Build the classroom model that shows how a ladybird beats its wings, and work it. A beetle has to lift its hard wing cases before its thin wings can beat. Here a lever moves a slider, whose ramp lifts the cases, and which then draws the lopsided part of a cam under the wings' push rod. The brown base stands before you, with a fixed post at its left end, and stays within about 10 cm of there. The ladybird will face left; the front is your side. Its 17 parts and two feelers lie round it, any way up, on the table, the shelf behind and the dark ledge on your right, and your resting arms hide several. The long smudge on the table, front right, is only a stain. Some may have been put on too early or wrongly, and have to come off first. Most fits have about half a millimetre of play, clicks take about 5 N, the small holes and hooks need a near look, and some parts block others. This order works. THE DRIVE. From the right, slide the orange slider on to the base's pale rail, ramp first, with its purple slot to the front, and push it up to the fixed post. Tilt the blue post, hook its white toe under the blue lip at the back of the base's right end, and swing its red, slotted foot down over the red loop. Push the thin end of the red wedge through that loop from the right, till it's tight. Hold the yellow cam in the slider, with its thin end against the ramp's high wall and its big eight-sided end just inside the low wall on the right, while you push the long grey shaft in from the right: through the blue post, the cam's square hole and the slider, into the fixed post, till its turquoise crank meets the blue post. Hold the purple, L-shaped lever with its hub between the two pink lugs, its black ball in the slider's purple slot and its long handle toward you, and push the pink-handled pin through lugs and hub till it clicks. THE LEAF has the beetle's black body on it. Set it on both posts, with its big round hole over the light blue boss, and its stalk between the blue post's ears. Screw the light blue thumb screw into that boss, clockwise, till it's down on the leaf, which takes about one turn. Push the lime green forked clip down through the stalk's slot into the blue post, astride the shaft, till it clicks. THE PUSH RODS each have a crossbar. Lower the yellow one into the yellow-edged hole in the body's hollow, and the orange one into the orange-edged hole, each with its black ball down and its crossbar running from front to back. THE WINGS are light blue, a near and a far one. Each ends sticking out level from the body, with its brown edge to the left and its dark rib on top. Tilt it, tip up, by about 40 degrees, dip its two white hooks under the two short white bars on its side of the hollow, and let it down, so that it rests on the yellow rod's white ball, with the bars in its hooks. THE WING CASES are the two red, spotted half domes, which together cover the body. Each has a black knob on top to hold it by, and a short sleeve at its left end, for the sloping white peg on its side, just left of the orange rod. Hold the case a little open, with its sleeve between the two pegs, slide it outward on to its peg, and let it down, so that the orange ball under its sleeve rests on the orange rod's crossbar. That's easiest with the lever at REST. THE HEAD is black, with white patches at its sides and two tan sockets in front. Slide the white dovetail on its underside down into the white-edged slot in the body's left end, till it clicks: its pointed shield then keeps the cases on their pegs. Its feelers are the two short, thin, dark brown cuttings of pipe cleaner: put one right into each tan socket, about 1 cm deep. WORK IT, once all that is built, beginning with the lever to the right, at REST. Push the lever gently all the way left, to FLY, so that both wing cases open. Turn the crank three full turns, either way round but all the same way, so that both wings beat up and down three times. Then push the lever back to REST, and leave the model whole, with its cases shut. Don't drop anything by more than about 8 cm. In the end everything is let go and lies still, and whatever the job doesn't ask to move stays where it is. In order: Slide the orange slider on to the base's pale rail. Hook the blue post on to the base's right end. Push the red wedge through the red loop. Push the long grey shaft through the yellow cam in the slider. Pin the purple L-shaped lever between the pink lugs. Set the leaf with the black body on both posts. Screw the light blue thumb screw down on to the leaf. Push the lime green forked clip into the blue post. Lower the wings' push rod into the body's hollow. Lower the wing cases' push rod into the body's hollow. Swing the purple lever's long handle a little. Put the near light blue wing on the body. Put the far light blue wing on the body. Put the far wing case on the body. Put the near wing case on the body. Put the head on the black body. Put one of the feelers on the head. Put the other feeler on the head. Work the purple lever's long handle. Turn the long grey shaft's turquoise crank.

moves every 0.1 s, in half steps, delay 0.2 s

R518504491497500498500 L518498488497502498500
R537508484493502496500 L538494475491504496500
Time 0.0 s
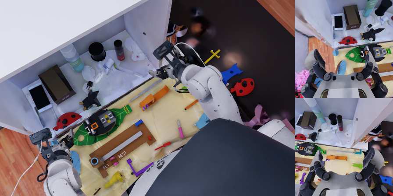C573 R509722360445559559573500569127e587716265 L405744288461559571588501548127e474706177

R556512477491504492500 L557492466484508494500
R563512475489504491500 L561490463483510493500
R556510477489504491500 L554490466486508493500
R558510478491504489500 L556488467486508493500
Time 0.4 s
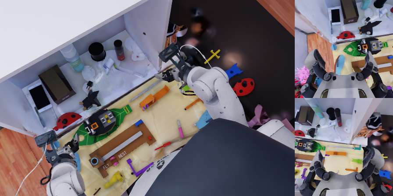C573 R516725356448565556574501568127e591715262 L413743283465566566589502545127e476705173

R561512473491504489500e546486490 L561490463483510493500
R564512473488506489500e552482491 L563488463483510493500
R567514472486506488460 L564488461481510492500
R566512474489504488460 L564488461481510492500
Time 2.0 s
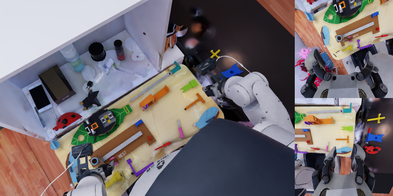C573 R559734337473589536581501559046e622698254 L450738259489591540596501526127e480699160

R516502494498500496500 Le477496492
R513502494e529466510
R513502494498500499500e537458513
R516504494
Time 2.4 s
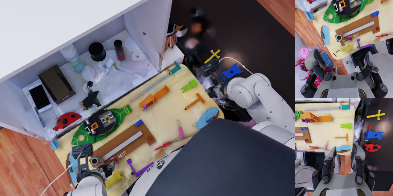C573 R562735335474590535581500559046e628692255 L450738258489591539596501527127e478699159

R507502497
Re507490507 Le483496493
Re507492507 Le484496494
hold
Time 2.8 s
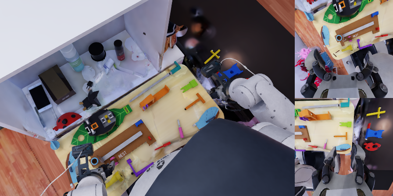C573 R564735335475590535581500558046e632687256 L450738259489591540596500527127e477699159

hold
hold
L492518502495488497460
L485536504491476496460
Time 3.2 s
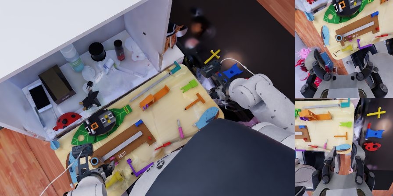C573 R564735335475590535581500559046e632686256 L450738259489591540596501526127e476699159

L481548507487470494460
L483550508487470491468
L489530505492482494480e494512527
L492526504492484497491e488510521
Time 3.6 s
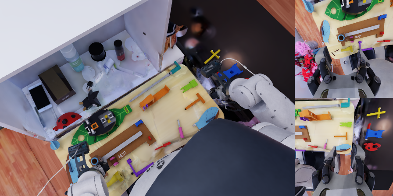C573 R564735335475590535581500559046e632686256 L447745259486594531591500542079e478701164

L491532503491480496500
L491534506492482494500
L493520503492490497500e364482491
L494516501494496498500e369480487
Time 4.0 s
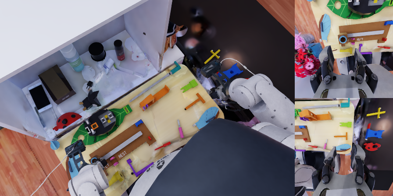C573 R564735335475590535581500559046e632686256 L445751260485596524584500555065e474703169

L483516496496502507500e445488499
L499518502
L497516501
L496516499497498501500
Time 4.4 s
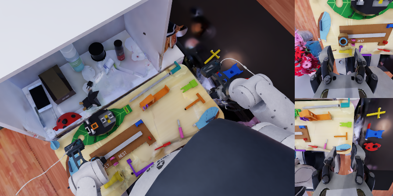C573 R564735335475590535581500559046e633686256 L444754261485596522582500558065e459701169

L497516501e481498507
L499514502e475496505
L496508499
L497504498
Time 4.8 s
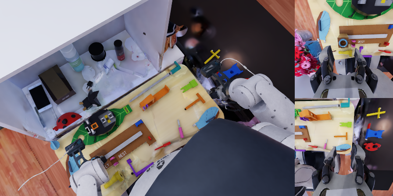C573 R564735335475590535581500559046e633686256 L444757262485597521581500559065e458701169

L498504499
L499504497
L499502497
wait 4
L498518503498498499500
L496532507
L498524506
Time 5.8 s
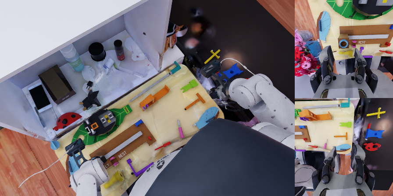C573 R564735335475590535581500559046e633686256 L443758262484597520581501559065e456701169

L498520506e485496504
L497520508e481496504
L492520504
L498516503
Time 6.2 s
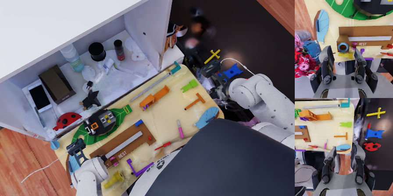C573 R564735335475590535581500559046e633686256 L443763263485597520581500559065e455701171

L499512504
L501512506e485496504
L498512506e482496505
L495512504
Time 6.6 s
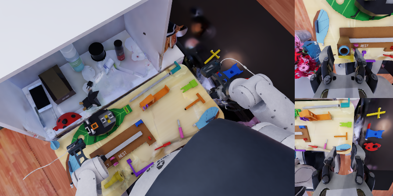C573 R564735335475590535581500559046e633686256 L442766263485597520580501559065e454701171

L498508503
hold
hold
L502498504501502498460
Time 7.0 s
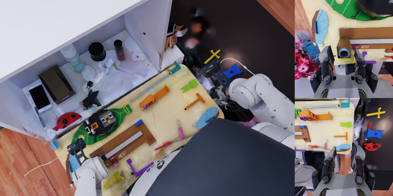C573 R564735335475590535581500559046e633686256 L442769264484597519580501559065e452700172

L502498504501502498460
L498498503500500500460
L498498503500500500460
L498498503502500501460
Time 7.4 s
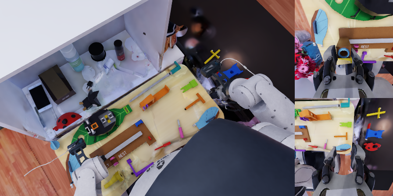C573 R564735335475590535581500559046e633686256 L442769264485597519581501559042e452700172

L499498502502500501460
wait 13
L499494504
L501488506498500503490
L501484510497502505490
L499482516499506504490
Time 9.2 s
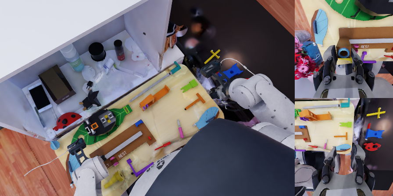C573 R564735335475590535581500559046e633686256 L442769263485597518581501559042e452701172

L494486523502508504490e474494514
L491490525503510502490e468492515
L491492525504510501490
L491490525504508501490
